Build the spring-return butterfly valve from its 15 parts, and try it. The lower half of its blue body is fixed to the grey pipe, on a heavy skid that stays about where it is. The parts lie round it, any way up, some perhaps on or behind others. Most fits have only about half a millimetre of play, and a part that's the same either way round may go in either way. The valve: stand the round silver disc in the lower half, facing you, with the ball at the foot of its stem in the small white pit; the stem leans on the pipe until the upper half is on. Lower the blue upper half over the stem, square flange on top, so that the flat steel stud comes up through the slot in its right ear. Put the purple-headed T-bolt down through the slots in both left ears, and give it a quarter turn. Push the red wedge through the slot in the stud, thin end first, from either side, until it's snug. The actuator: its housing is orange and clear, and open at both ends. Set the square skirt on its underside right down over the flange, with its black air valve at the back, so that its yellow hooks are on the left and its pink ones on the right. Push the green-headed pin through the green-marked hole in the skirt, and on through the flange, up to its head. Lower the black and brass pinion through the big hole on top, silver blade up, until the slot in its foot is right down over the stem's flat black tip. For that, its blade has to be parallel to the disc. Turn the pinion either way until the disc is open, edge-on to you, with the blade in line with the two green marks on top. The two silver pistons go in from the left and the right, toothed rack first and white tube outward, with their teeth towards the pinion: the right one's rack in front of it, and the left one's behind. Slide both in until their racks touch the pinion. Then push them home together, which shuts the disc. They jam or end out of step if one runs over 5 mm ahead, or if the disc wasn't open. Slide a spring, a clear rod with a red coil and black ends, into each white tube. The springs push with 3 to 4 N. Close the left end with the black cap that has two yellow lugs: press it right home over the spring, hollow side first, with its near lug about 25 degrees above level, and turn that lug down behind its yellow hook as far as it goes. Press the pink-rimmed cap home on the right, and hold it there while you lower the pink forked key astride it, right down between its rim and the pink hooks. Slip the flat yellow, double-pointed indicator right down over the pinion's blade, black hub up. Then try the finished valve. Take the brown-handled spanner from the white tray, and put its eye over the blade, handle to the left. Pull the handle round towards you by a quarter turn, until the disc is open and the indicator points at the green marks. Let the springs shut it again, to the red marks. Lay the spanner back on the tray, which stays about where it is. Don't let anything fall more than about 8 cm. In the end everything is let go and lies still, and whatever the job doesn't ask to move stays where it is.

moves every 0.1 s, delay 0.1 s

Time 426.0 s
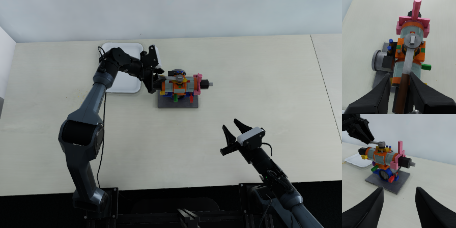C570 R553696315456525586589501546042 L497701362569571516522501402031

L501500498
hold
L510495497500500497526
L520489496501500495526
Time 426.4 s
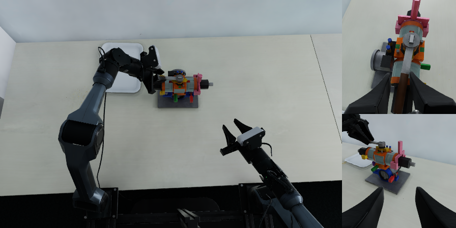C570 R553696315456525586589501546042 L497701362569571515522500402036

L526489495502500493514
L531490494503500492500
L523492496503500494500
L520491498504499494500
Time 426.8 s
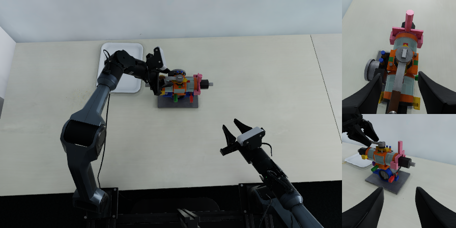C570 R553696315456525586589501546042 L504700360574566514521497402056

L518490499504499495500
L518491499504499495500
L515491499503499496500
L512494500503499497500
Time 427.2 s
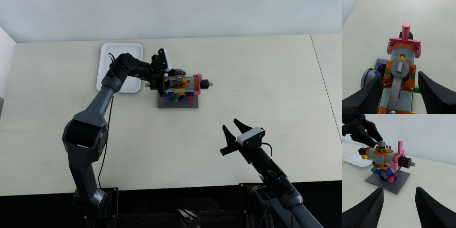C570 R553696315456525586589501546042 L509700359577562515521498402056

L510496501503499498500
L510497502
L510499502
L510501502
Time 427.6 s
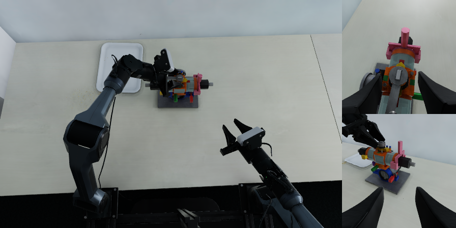C570 R553696315456525586589501546042 L512699359578560517522499402056

L508501503
L506500503
L504499503
L504497503
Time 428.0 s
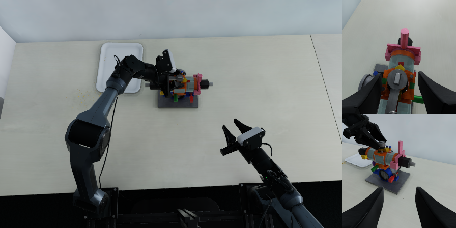C570 R553696315456525586589501546042 L513700359578560516522498402056

L504496503
L504497503
L503497502
L502498502
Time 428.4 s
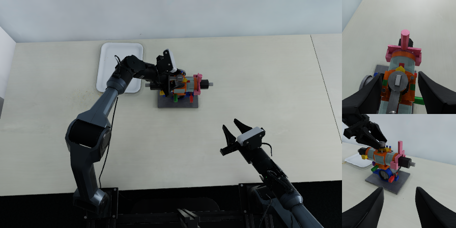C570 R553696315456525586589501546042 L514700359578560517522499402056

hold
hold
hold
hold
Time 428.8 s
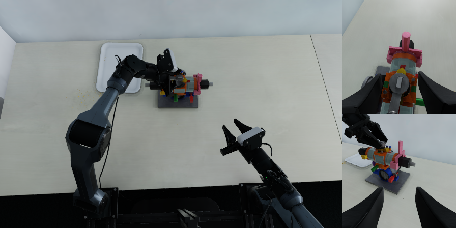C570 R553696315456525586589501546042 L514700360578559518522500402056

hold
L500500500499500500460
L500500500499500500460
L500500499499500500460
L499501498499500500473
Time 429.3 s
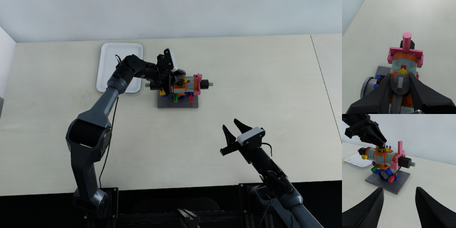C570 R553696315456525586589501546042 L514699360578559518522500403028

L499500499500500500473
L499501499500500500473
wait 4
L500498498
L500495498
L500492498499500500490
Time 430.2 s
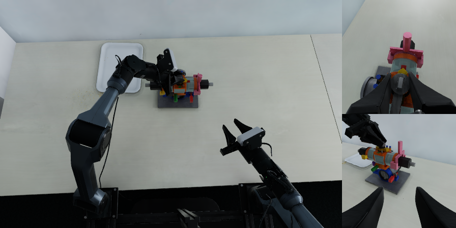C570 R553696315456525586589501546042 L514699360578559518523500403028

L500491499
L500488499
L500485499
L500483499
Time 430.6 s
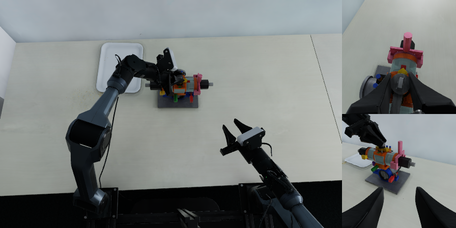C570 R553696315456525586589501546042 L514699360578560518524498403028

L500484499
L500483499
L500481499
L500479499
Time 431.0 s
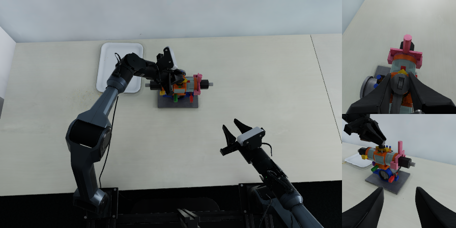C570 R553696315456525586589501546042 L514698360578560518524498403028

L500481499
L500484499
L500487500
L500489501
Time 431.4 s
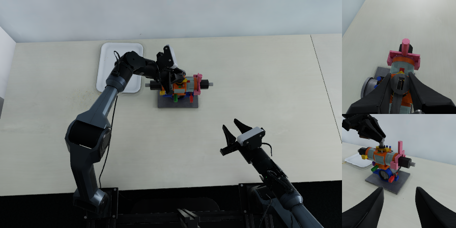C570 R553696315456525586589501546042 L514695360578560517523498403028

L500489501
L500491501
L500494500
L500497500
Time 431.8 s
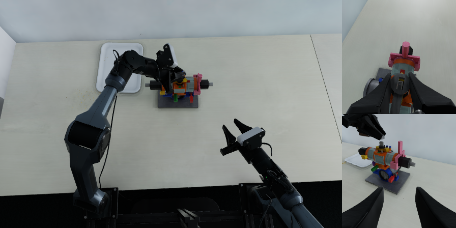C570 R553696315456525586589501546042 L514693360578559518523499403028

hold
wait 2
L489501505500497500490
L477501510501493499490
L459504515501487498490
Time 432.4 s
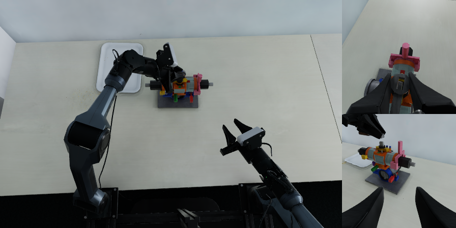C570 R553696315456525586589501546042 L513692360578559518523499403028

L446506519500482497490
L437514529501478497490
L433521536501475497490
L437532544501476498490
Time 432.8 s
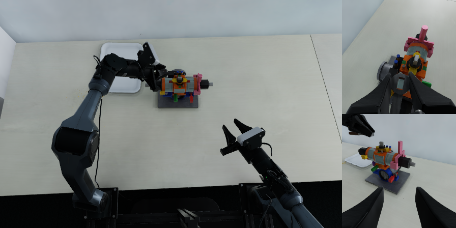C570 R553696315456525586589501546042 L496694365575558532541498409028

L441539549501477499490
L449548552500479500490
L453557552498481501490
L454561549498482502490
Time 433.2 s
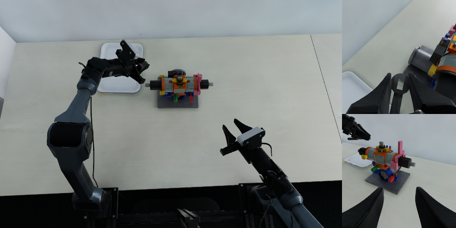C570 R553696315456525586589501546042 L478705380565556551562499421028

L453560547499483502490
L453558541499484503490
L454556535499485503490
L463550525499488502490
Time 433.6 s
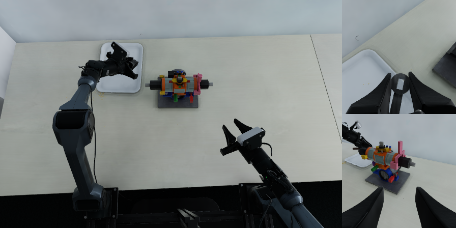C570 R553696315456525586589501546042 L463724393554559560575499434028

L472546517499491502490
L483537510499494501490
L490531506500497501490
L494519503
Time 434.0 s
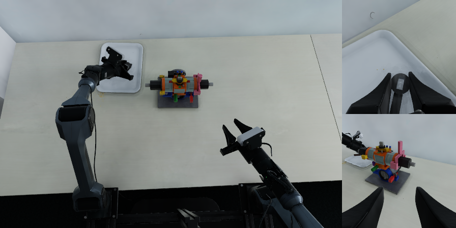C570 R553696315456525586589501546042 L455738398547561564581499441028

L495512502
L495507501
L496506501
L495507501
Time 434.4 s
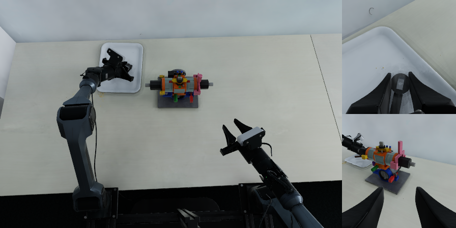C570 R553696315456525586589501546042 L456740398547560564580500441028

L495507500
L496506500
L497504500
L498503500
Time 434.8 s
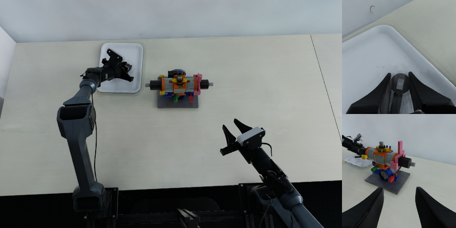C570 R553696315456525586589501546042 L455741399547560565581500441028

hold
hold
hold
hold
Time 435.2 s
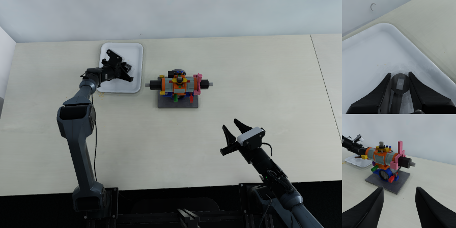C570 R553696315456525586589501546042 L454742399546561565581500441028

L500502500
L500504500
L500507500
L500508500
L500505500
L500503500
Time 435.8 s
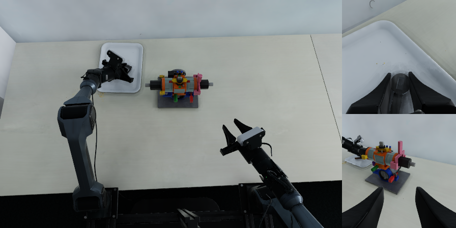C570 R553696315456525586589501546042 L454744399546561565581500441028

hold
hold
L500500499500500500518
L501500499500500500518
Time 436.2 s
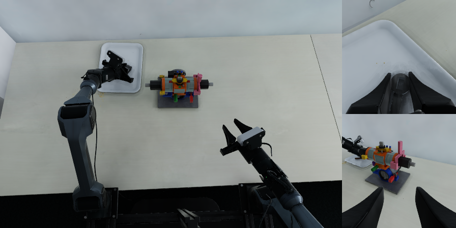C570 R553696315456525586589501546042 L454744399546560565581500441029

L498497496500500500515
L496495493
L488486482
L481474472
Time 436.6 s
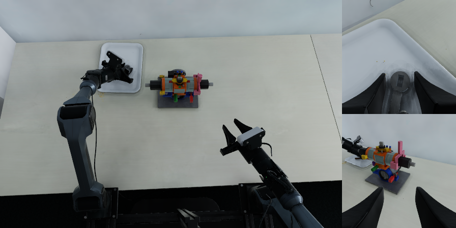C570 R553696315456525586589501546042 L453744397546561565581500442044

L485477478
L494485488
L502494495
L506498495
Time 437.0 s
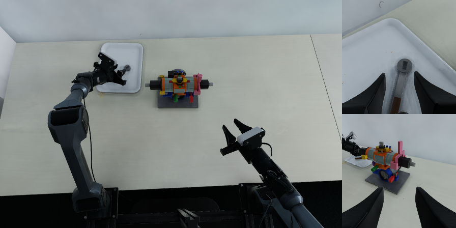C570 R553696315456525586589501546042 L447738392544561566582501443044

L506498495
L505497496
L504497498
L503498499
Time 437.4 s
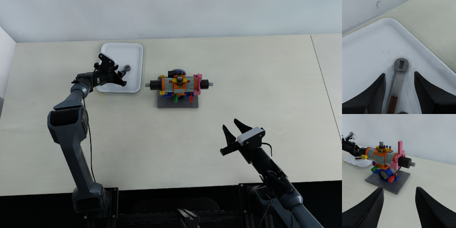C570 R553696315456525586589501546042 L448737391546561565582500442044

L502500500
hold
hold
hold
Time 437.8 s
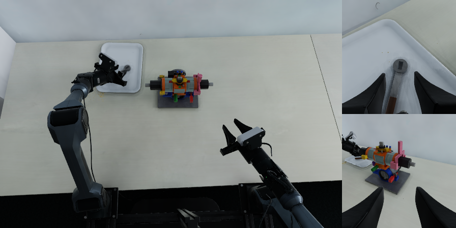C570 R553696315456525586589501546042 L449737391546560565581500442044

hold
hold
hold
hold
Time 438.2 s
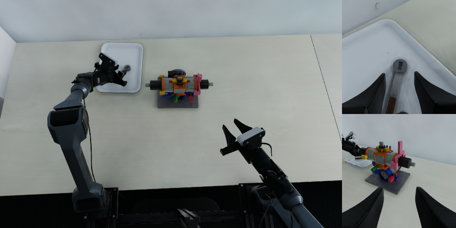C570 R553696315456525586589501546042 L449737391546560565581500442044

hold
hold
hold
hold
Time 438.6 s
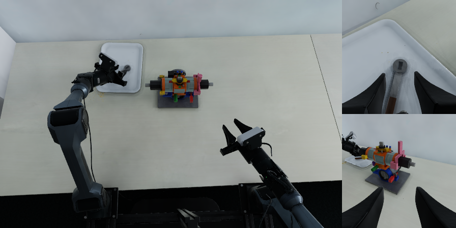C570 R553696315456525586589501546042 L449737391546560565581500442044

hold
hold
hold
hold
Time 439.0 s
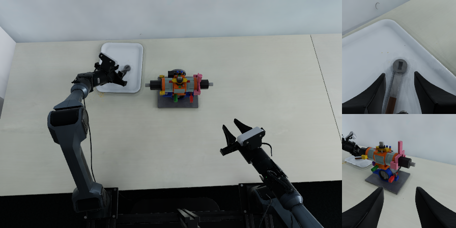C570 R553696315456525586589501546042 L449737391546560565581500442044

done
